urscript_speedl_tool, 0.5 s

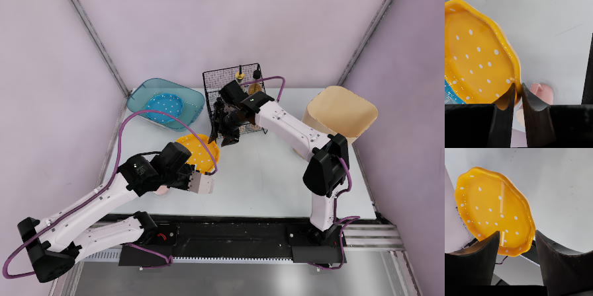R -40 658 423, -52 83 18, 85 53 2, 49. L -145 684 298, 38 87 32, -19 41 -89, 8. Camera 849, -2 86 51, 100 3 0

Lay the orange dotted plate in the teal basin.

speedl(in_tool([-0.001, -0.002, -0.001, 0.01, -0.01, 0.01]), a=5) # right
rq_move(106) # right
speedl(in_tool([0.000, 0.000, -0.001, 0.00, 0.00, -0.01]), a=5) # left
rq_move(255) # left
